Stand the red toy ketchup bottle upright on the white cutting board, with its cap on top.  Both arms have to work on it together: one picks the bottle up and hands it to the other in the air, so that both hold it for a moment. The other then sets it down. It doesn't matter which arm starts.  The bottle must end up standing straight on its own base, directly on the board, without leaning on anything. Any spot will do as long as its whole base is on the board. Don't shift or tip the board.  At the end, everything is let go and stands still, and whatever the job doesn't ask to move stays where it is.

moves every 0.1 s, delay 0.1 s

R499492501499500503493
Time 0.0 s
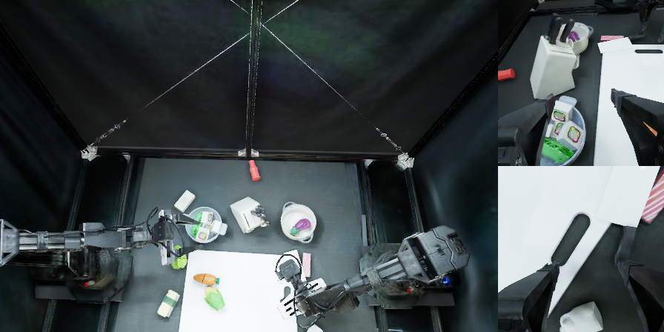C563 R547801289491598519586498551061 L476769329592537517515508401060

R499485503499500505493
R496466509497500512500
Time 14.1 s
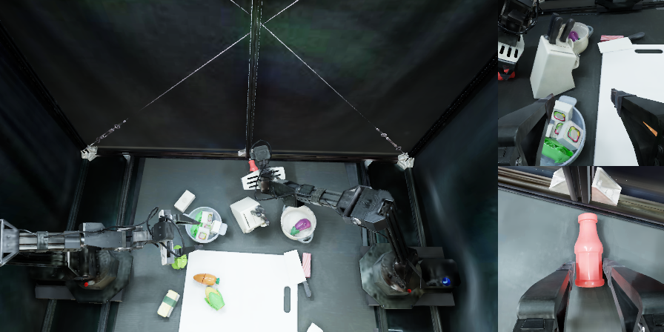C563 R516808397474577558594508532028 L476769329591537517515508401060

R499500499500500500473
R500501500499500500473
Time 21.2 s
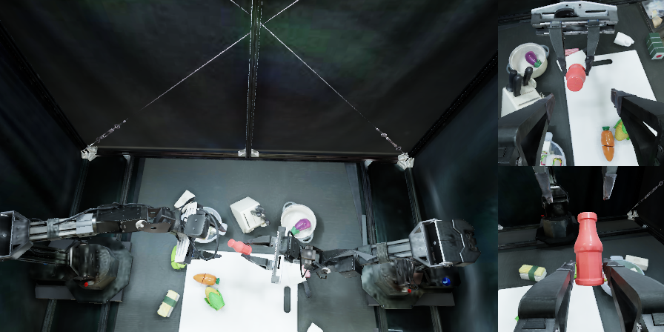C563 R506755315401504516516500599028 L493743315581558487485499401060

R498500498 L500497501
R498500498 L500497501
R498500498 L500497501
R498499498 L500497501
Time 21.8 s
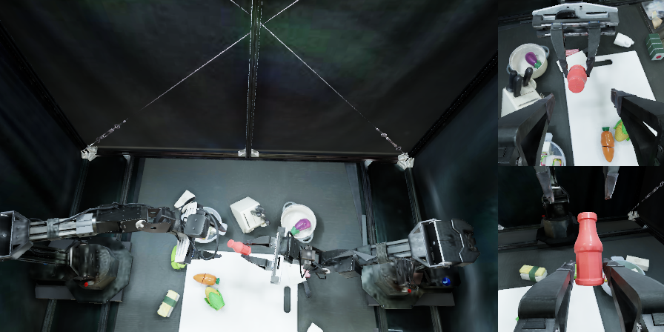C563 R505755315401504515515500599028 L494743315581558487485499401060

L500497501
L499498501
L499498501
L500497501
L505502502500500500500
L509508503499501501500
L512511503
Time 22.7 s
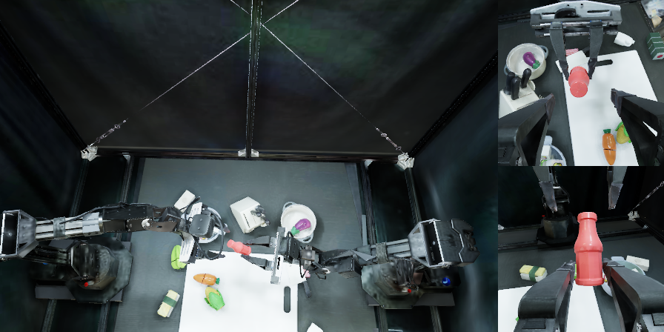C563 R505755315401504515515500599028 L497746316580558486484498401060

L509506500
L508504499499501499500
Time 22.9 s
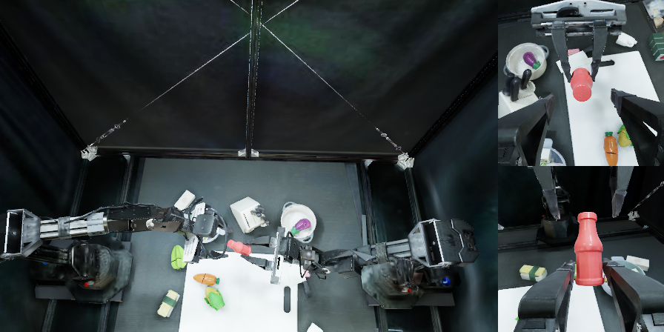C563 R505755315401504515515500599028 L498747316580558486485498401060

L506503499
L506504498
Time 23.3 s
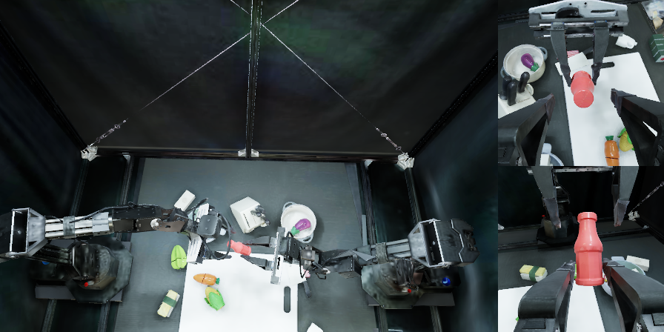C563 R505755315401504515515500599028 L501749316580558485484497401060

L504501498
L502500498
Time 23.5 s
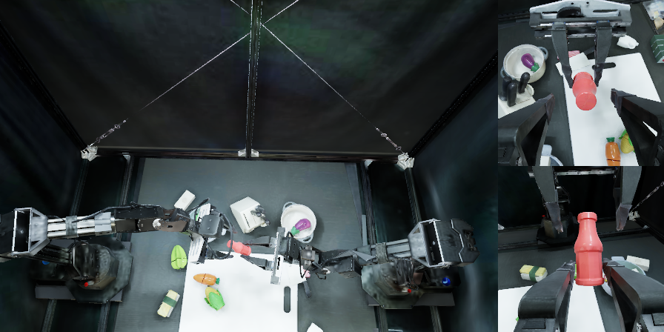C563 R505755314401504515515500599028 L501749316580558485484497401060

L501499498
L501499497
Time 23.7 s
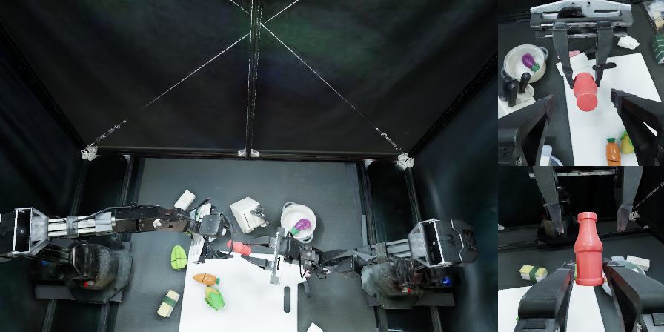C563 R505755314401504515515500599028 L501750317580558486484497401060

L500500497
L500500497
L500499497
L500499497
L500500497
L500500497
L500500497
L500500497
L500500497
L500500497500501500460
L500500498500501500460
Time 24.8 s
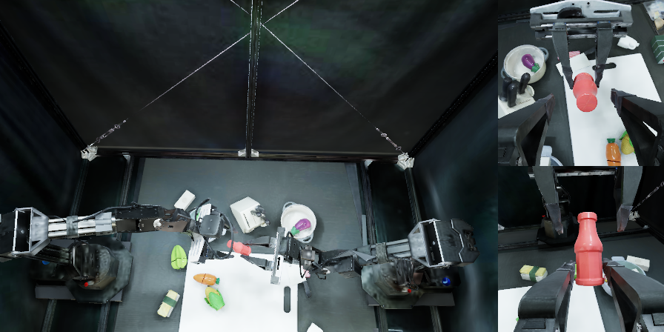C563 R505755314401504515515500599028 L501749316580558485484497401053

L500500499500501500460
L500500500500500500473
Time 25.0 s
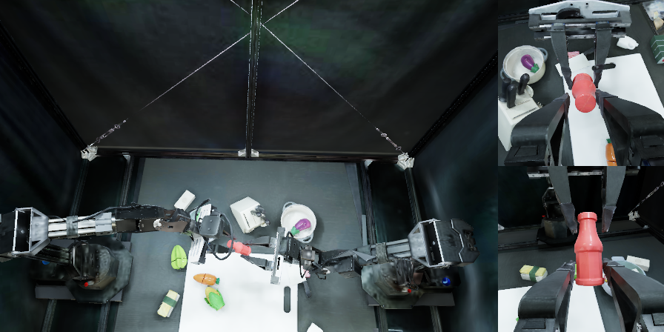C563 R505755315401504515515500599028 L502749316580558485483497401023

L500499500500500500481
L500499501500500500482
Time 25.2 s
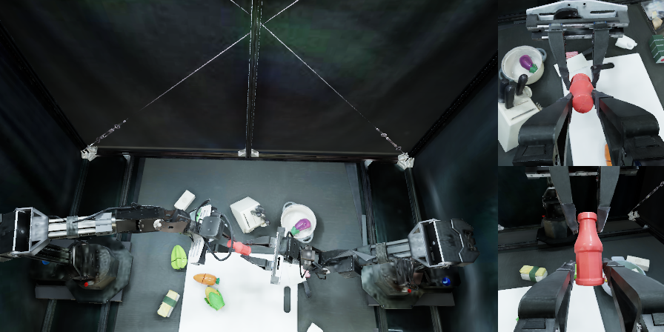C563 R505755315401504515515500599028 L502749315580558484483497402019

L500499502500499500482
L500499502
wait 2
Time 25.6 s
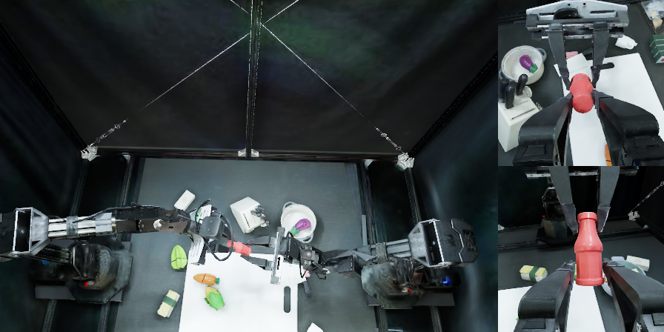C563 R505755315401504515515500599028 L501749315580558485483497401019

L500499502
L500499502
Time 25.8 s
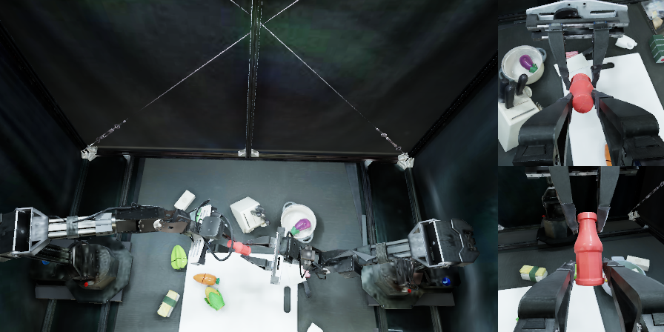C563 R505755315401504515515500599028 L501750315580558485483497401019

hold
R500500499500499500521
R500499499500499500521
R500500500500500500518
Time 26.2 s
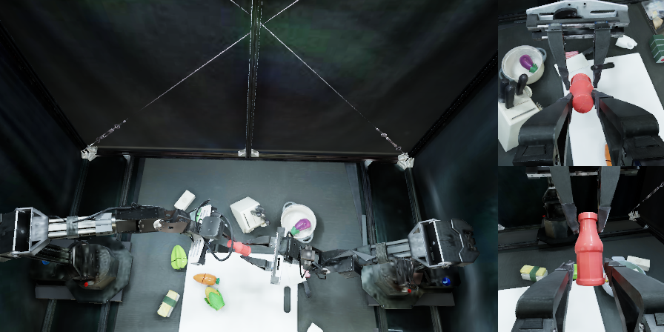C563 R505755314401504515515500599037 L502749316580558485483497401019

hold
hold
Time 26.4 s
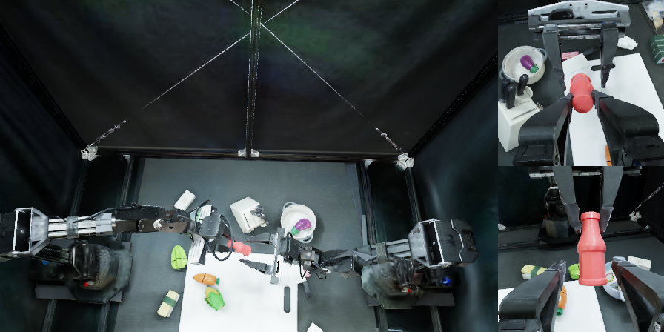C563 R505755314401504515515500599047 L502749316580558485483498401019

hold
hold
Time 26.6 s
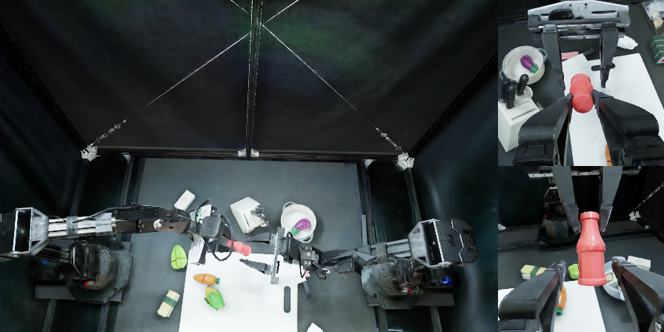C563 R505755314401504515515500599047 L502749316580558485483498401019

R512500499500500500513
R523499498500500500513
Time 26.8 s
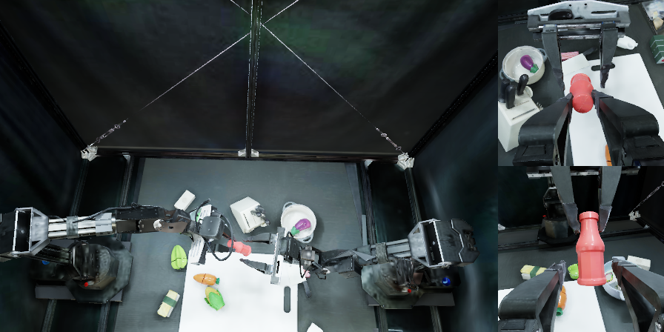C563 R505755314401504515515500599050 L502749316580558485483498401019

R536498497500500500507
R542499498
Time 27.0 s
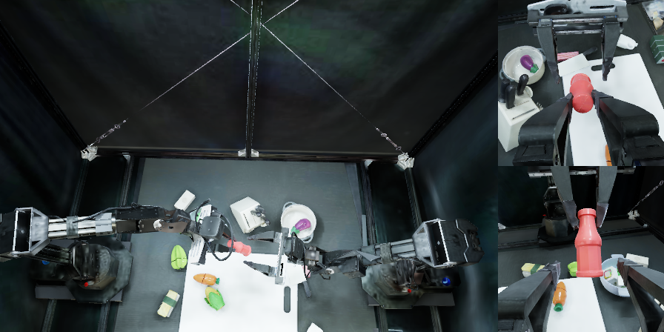C563 R511754314401504515515500599059 L502749316580558485483497401019

R545501498
R532502498
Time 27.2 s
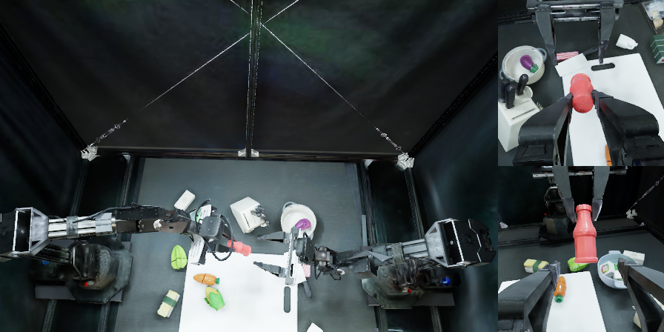C563 R518754314401503515515501599059 L502749316580558485483497401019

R532502499 L501503499500500502490
R537504499 L501506497501500504490
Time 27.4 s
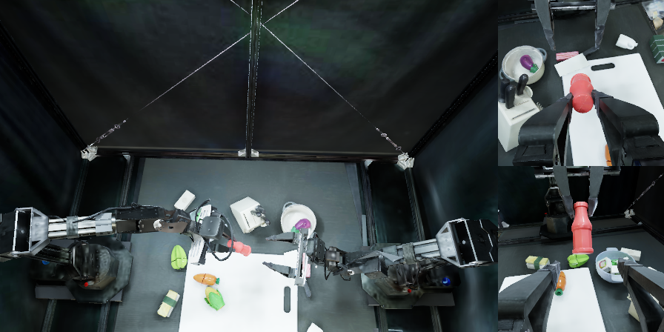C563 R522753313401503515515501599059 L502750316580558485484497401019

R541504500 L502508497501501504490
R535505499 L504518491503502510490
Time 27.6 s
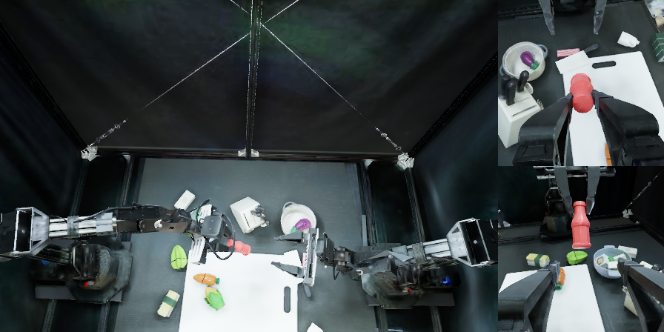C563 R528752313401502515515501599059 L501751316579560486485497401019

R529507500 L507528485504502515490
R518508499 L507536482505502519490
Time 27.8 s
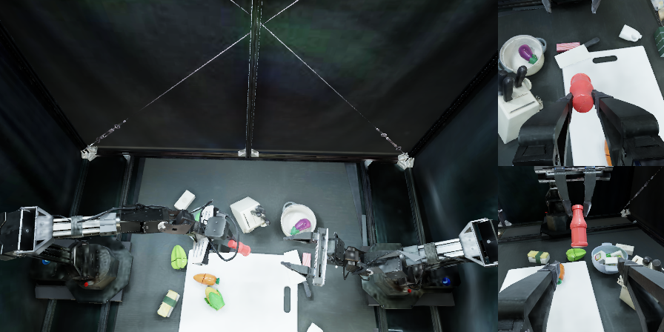C563 R535752313401502515515501599059 L502756315573567487486496401019

R509508500 L507538482505503520490
R504509499 L506539485506503521490
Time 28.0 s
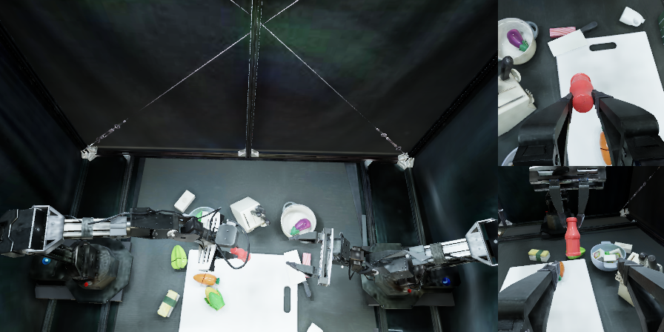C563 R537752313401502515515501599059 L504763312564576488486496401019

R502508500 L505540486506503521490
R502507500 L504540488505502520490
